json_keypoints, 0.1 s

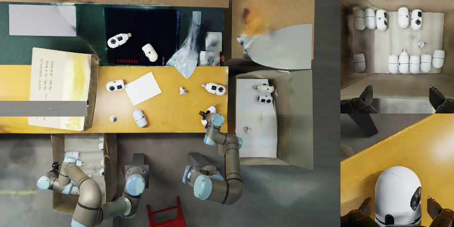R 406 -234 591, 0 0 -100, 47 88 0, 87. L 32 784 513, 0 0 -100, -100 0 0, 88. Camera 520 190 2660, -4 -8 -100, 0 -100 8
{"right": {"points": [406.1, -234.3, 710.7, 380.9, -281.4, 590.5, 431.4, -186.5, 590.8]}, "left": {"points": [32.2, 784.2, 632.7, -21.6, 783.8, 512.7, 86.0, 783.8, 512.7]}}

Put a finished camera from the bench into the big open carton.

{"right": {"points": [405.4, -234.7, 709.3, 380.8, -279.9, 589.2, 429.5, -188.5, 589.5]}, "left": {"points": [32.1, 783.9, 632.7, -21.7, 783.5, 512.7, 85.9, 783.6, 512.7]}}
